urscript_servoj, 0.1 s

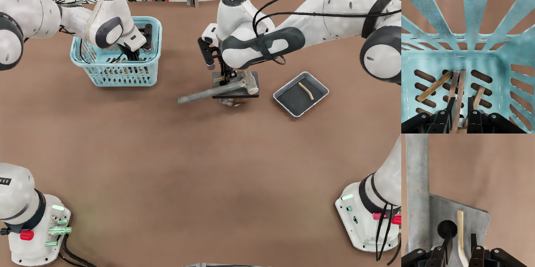R joints 26 28 17 -107 -10 135 -56, 475 -105 105, 1 0 -100, 97 25 1, 29. L joints -7 37 -21 -106 15 141 57, 579 241 46, -1 -7 -100, -100 3 0, 21. Camera -245 9 1071, 45 -1 -89, -4 -100 -1
servoj([0.4521, 0.4803, 0.2936, -1.8762, -0.1745, 2.3501, -0.9843]) # right
rq_move(174) # right
servoj([-0.1240, 0.6456, -0.3637, -1.8455, 0.2568, 2.4548, 0.9950]) # left
rq_move(194) # left

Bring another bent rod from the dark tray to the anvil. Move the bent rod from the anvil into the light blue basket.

servoj([0.4442, 0.4252, 0.3058, -1.8636, -0.1512, 2.2723, -0.9951]) # right
rq_move(175) # right
servoj([-0.0998, 0.5669, -0.3973, -1.8492, 0.2252, 2.3822, 1.0093]) # left
